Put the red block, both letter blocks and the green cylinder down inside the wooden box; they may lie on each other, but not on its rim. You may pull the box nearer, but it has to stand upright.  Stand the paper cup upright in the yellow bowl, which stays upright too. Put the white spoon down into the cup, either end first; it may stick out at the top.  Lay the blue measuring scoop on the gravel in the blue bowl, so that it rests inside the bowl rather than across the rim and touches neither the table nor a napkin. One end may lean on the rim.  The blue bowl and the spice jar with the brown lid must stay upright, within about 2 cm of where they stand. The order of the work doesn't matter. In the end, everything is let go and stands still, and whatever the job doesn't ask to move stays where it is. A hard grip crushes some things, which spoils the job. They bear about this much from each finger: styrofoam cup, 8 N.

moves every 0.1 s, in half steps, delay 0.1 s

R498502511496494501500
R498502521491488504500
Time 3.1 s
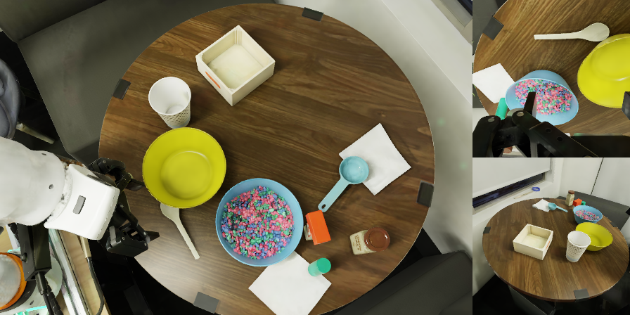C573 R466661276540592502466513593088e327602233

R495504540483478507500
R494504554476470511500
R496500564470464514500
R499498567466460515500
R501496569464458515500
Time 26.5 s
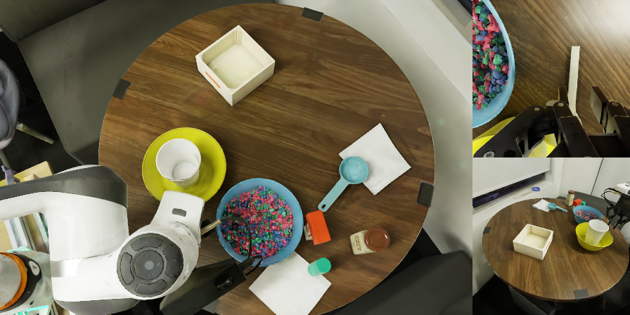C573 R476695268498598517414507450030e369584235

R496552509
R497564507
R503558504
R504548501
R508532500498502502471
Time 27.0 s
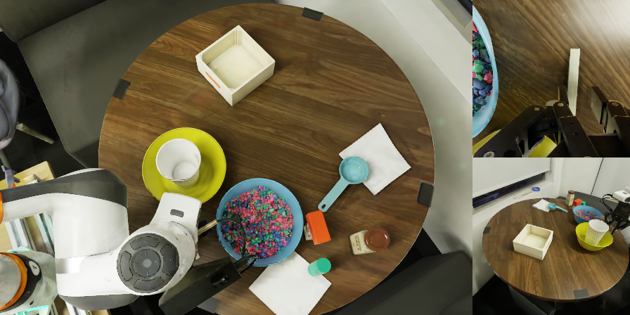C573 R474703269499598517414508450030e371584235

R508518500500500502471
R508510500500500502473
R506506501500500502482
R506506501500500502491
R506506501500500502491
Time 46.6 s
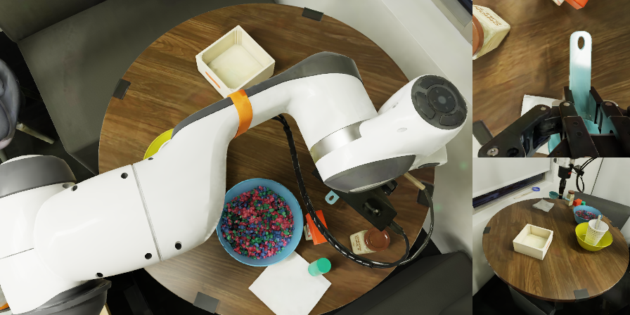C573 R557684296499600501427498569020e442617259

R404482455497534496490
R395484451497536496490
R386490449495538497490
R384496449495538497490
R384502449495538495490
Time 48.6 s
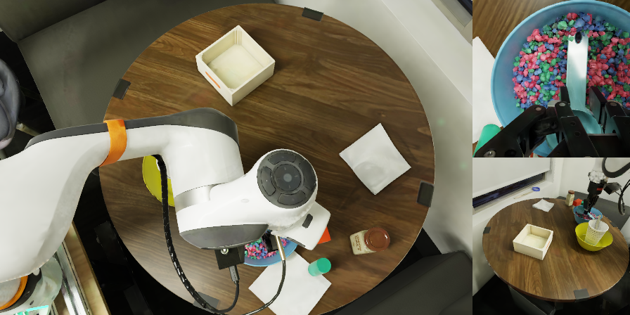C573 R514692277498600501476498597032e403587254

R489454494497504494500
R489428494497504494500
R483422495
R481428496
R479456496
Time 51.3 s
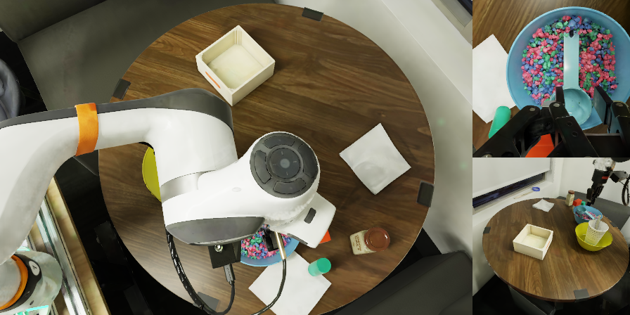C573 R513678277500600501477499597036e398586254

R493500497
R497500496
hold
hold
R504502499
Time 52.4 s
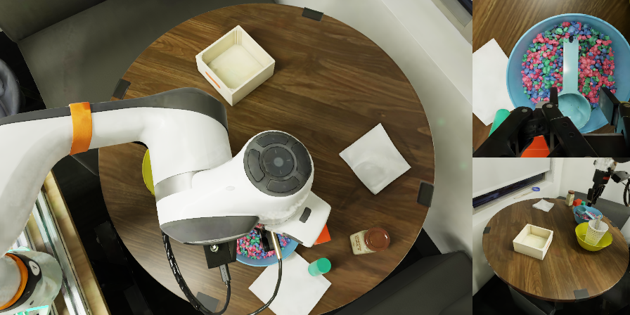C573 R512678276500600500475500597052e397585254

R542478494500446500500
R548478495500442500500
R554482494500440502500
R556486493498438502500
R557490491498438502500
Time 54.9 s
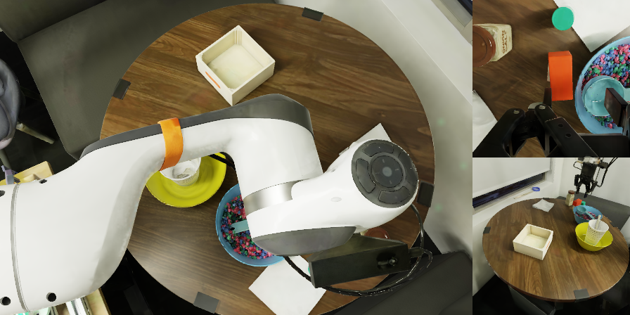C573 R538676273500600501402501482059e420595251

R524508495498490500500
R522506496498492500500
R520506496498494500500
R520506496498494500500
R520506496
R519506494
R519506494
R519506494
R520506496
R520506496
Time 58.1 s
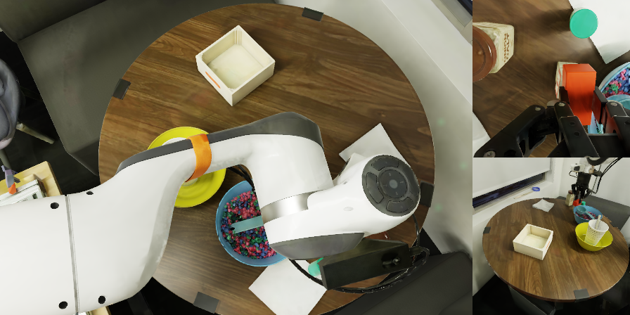C573 R541688273497600500403498477029e426599250

R500506500499502494472
R500506500
R498506498
R496506499
R494506499
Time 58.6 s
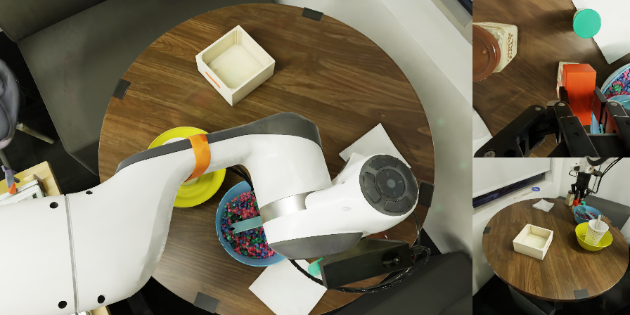C573 R541688273499600500403499477028e426599250

R503504495
R511500494
R517492493
R523484492
R523460493
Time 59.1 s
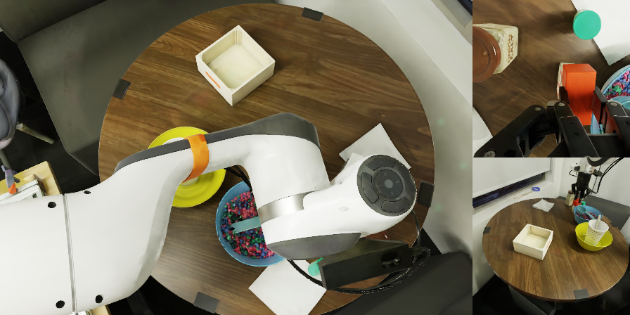C573 R542688272500600500403500477029e426599250

R520438498
R513432502
R506434501
R502452502
R498470500
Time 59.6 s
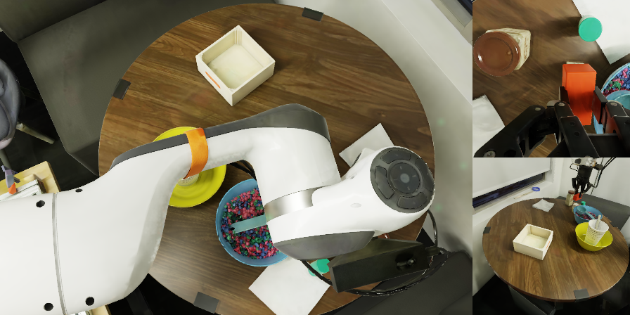C573 R545679272502600500403502477029e426599250

R496482501
R496488499
R496488499
R496488499
R496488499
R496488499
R498490500
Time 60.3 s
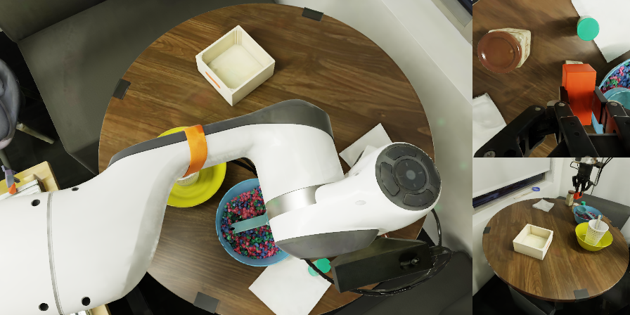C573 R544677272501600499403501478029e426599250

R500494502
R503500504
R503502504
R505504503
R503504504
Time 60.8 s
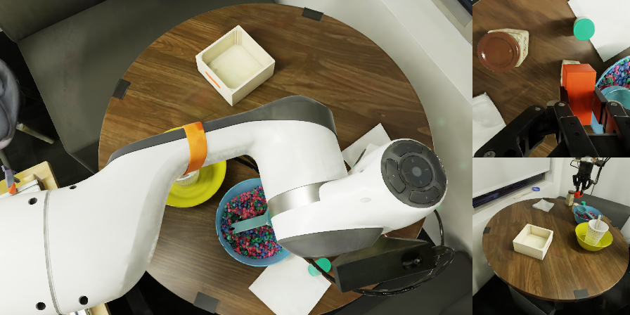C573 R544676272500600499403500478029e426599251

R503504504
R503504504
R502504502
R502502502
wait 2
R502504502
R500504502
R500504502
R501502504
R501502504
R492500524502496500490
R484500544502494500490
R472498568502490500490
R463496583502490500490
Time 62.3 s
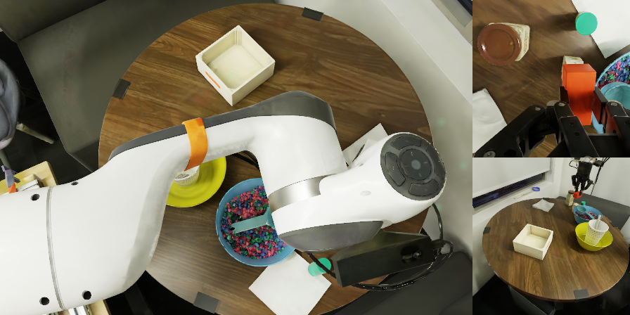C573 R544676275500600499403500476029e426599252

R454494590502490500490
R448494589502490500490
R443496586500490500490
R443496582500490500490
R442498580500492500490
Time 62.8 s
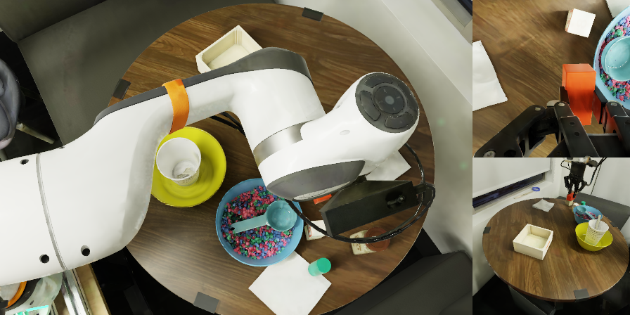C573 R539675293500600500405500467029e425599256

R444500580500492500490
R444502580500492500490
R444502580500492500490
R444502580500492498490
R446502578500490498490
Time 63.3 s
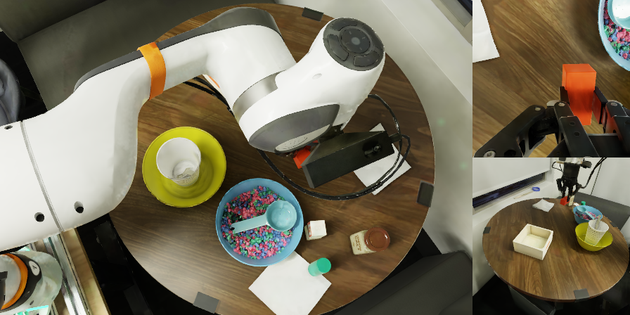C573 R531675310499600500408499460029e423598260

R448500577500490498490
R450500577500490498490
R450502577497492496490
R452502577497492496490
R454504578497490496490
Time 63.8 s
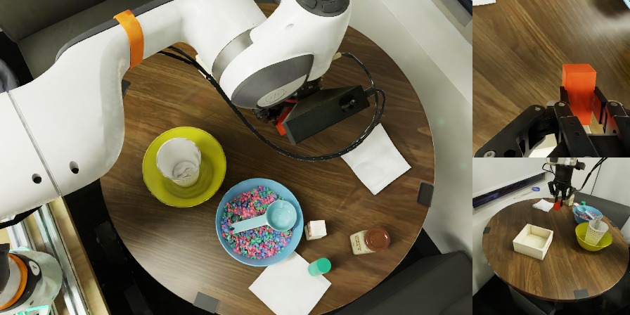C573 R522674329498600501412499453029e421598265

R456504578497490496490
R460506579497490496490
R463506581497490496490
R467506584498490498490
R470504585498490498490
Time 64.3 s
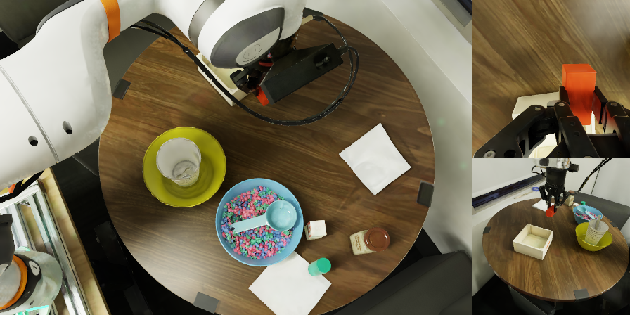C573 R514674343499600501415499447029e420598269

R472502587500490498490
R472502587500490498490
R472504587500492498490
R472506589500492498490
R474518587500492498490
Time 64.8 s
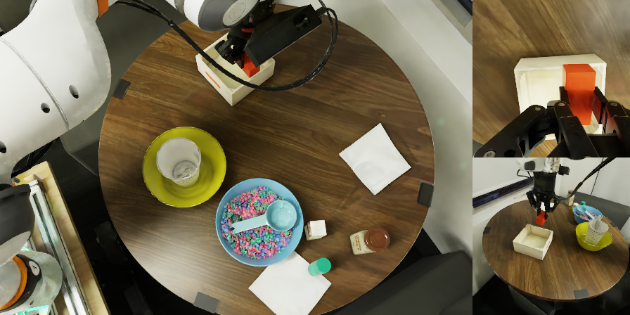C573 R507675359499600500420500440029e422601275

R475530584500492498490
R484554566500494500490
R491572549500496500490
R501586535
R510592529
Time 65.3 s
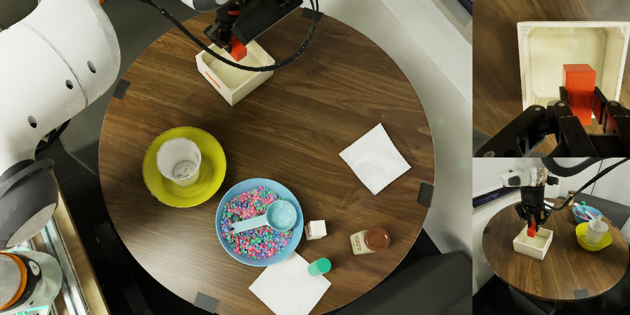C573 R501683372498600499423498436029e425606281

R510588520503500495490
R509584515503500493490
R506566509503502493490
R505548505503502493490
R503528504503502493514
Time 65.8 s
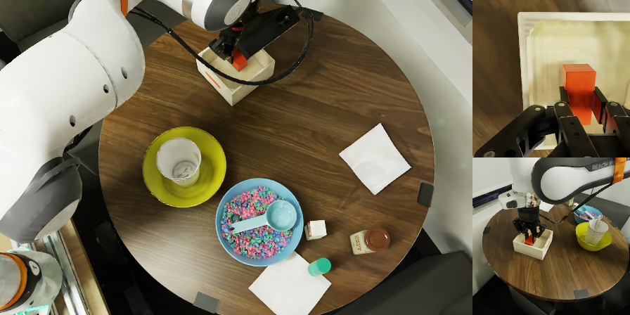C573 R501698374496600499424496436029e429611283

R502514502502502491511
R502490502502500491511
R502472502502500491505
R502440500502500491500
R502410500503500493500
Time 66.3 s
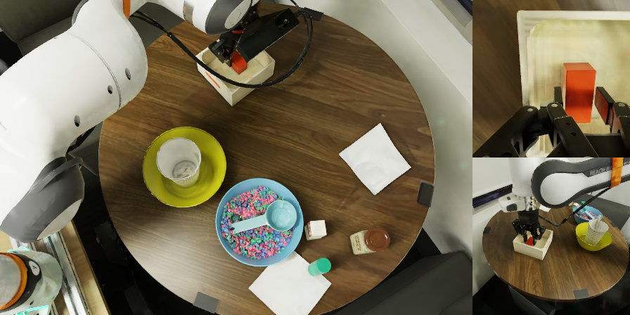C573 R502699375497600499423497436040e429611283

R503386485
R503376473
R502396469
R502420467
R499456476
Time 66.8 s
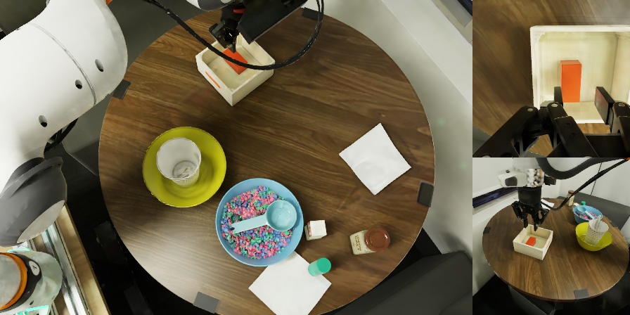C573 R504681372501600499423500437040e425607282

R495480487
R493494493
R489498498
R490498500
R490498500
R490498500
R490498500
R490498500
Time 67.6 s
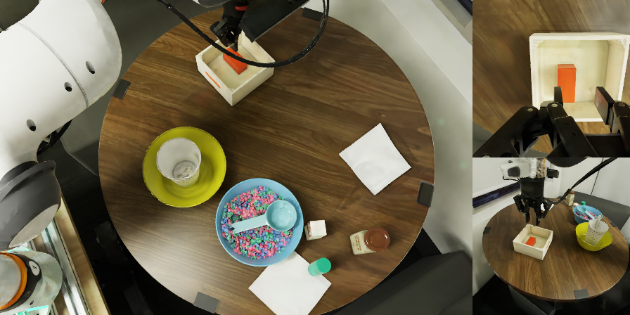C573 R505677370501600499423500437040e425606281

R491498498
R493498497
R495498495
R495498495
R495500495
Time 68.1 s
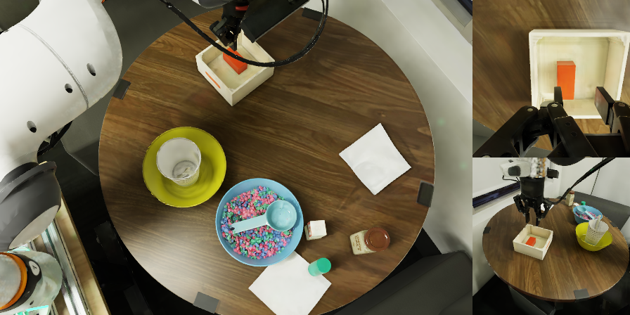C573 R504677370500600500423500436040e425606280

R495500495
R495500495
R495500495
R495500495
R495500495
R495500497
R497498496
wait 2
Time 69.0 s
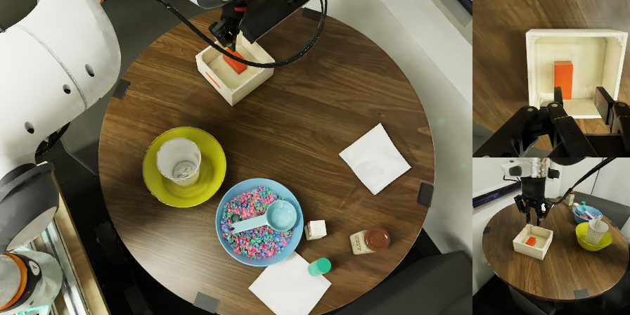C573 R504677370499600500423499436040e425605280

hold
hold
hold
R506502491500508498519
R510502480500516498519
R520502457500530498516
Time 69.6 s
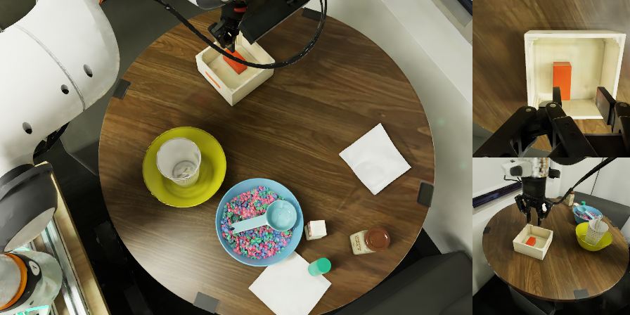C573 R504677369499600500423499436046e424605279

R527502442502544498508
R535502428502552498500
R536504422502556498500
R533504420499558496500
R532504423499558496500
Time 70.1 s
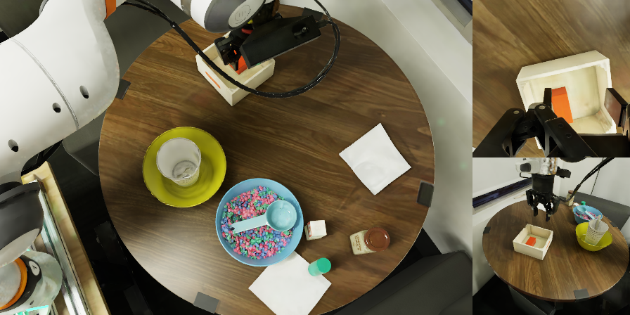C573 R509677356498600500409498458059e423602275

R530504425499558496500
R530504425501558496500
R530504425501558496500
R530504423499558496500
R530504425499558496500
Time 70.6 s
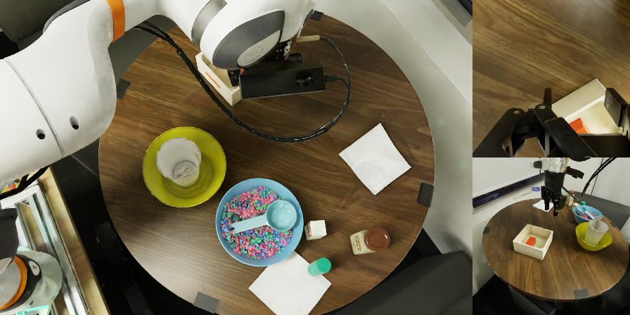C573 R515678341498600500400498492059e420598269

R531504427499556496500
R533504428501556496500
R533504428501556496500
R533504428499558496500
R533504428499558496500
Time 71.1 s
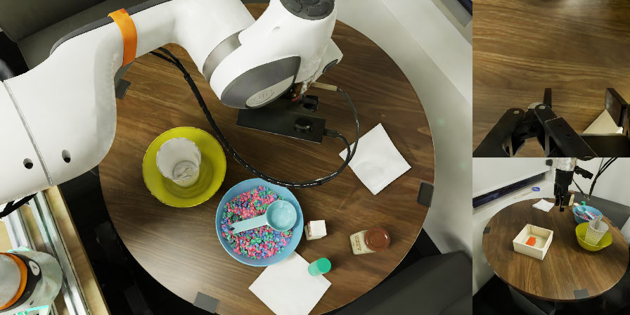C573 R521678324498600500403498526059e419596265

R533504430499558496500
R533504430499556496500
R533504430499556496500
R534504432499556496500
R536504432501556496500
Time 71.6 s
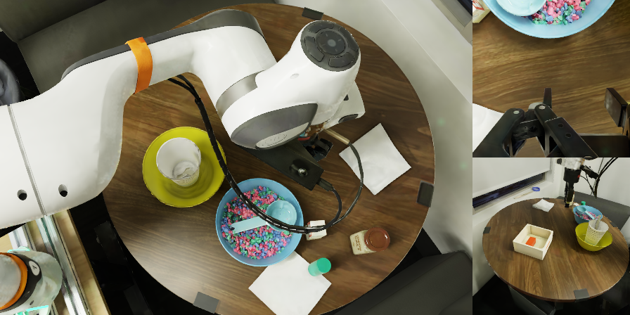C573 R527679309498600500418499558059e419595262

R536504432501556496500
R536504432499556496500
R536504432500556498500
R536506434500556498500
R538508436500556498500
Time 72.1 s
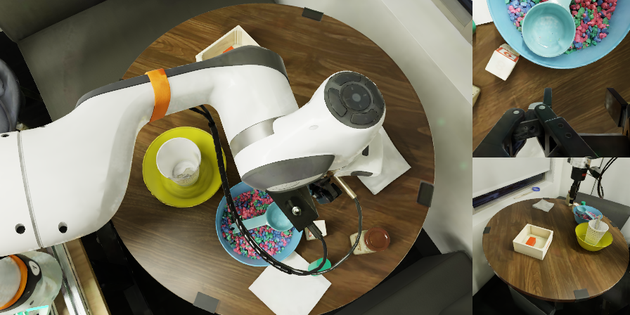C573 R533680291499600500446499584059e419595258

R541514439499556496500
R541516447499552496500
R538518462500540498500
R534522473498534498500
R533522479498530498500
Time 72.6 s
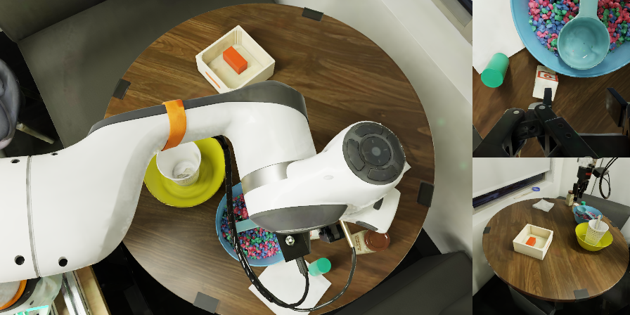C573 R536681279499600501471499596059e420595256

R534522485498526498500
R533518490500522498500
R533516492500520498500
R530512498499514496500
R530512498499512496500
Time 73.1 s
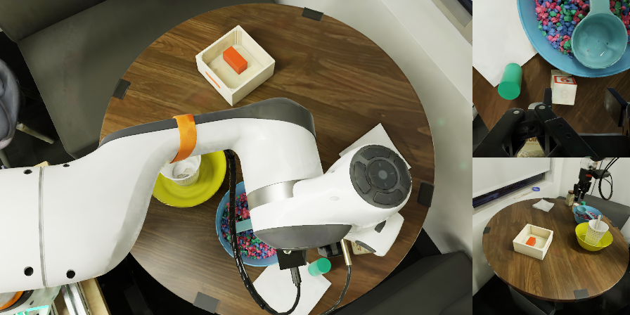C573 R538683274499600501484499599059e421596255

R529514501498512498500
R528516499498514498500
R528516499498514498500
R529514503498510498500
R528510507500506498500
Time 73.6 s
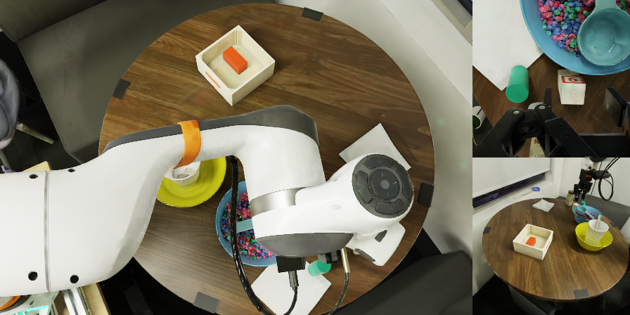C573 R539684272499600501490499600059e422596255

R526508509
R526506509
R526506509
R525506512
R525506512
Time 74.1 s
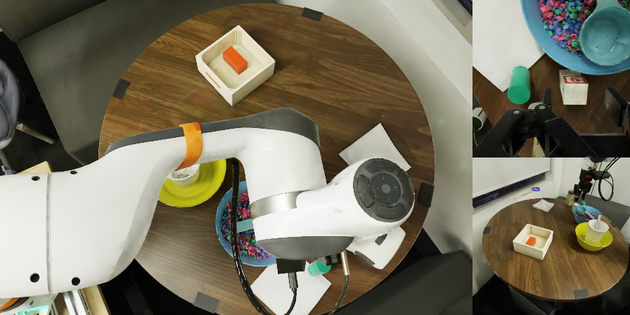C573 R539685272499600501491499600059e422597255

R522506510
R520506510
R518504511
R516504509
R512504508
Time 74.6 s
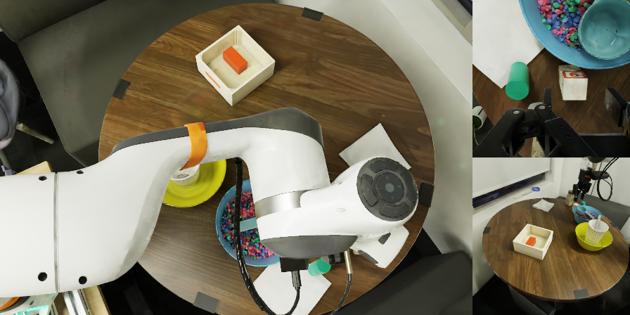C573 R541685272499600501492499600059e423598255

R509502504
R506500501
R504500501
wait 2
R500518500
R498538500498502498500
R496554501
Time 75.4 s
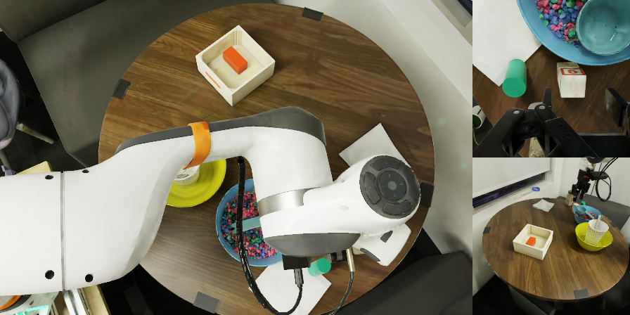C573 R542686273500600501492499600059e425598255

R494564499
R491556498
R489546496
R489526496496500501460
R489512496496500501460
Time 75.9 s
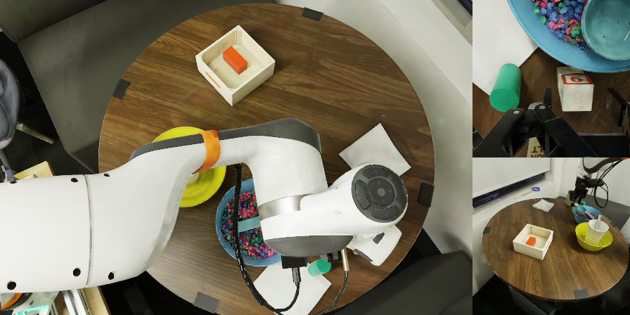C573 R543696274500600501493499600057e427600256

R491504496496500501460
R491502496498500498460
R491502496498500498463
R491502496498500498470
R489502496496500501471
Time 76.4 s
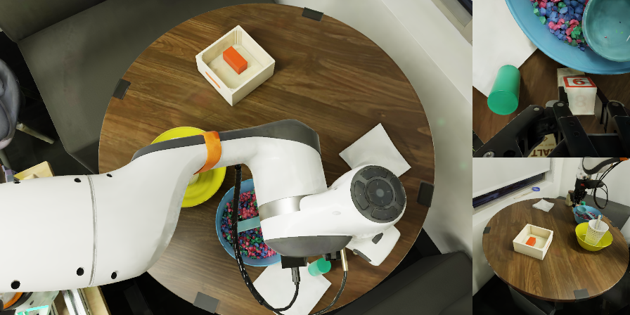C573 R543696274500600501493499600030e427600256

R489502496496500501471
R489502496
R489502496
R489502496
R489502496
R489488496
R491472496
R495450495
